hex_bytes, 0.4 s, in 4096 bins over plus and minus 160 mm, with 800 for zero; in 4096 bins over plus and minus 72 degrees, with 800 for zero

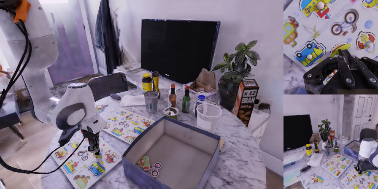R -246 578 528, 0 100 0, -11 0 99, 12. Camera 599, -3 48 88, 100 6 0

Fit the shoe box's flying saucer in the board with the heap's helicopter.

7F87F07DA800800800A8A
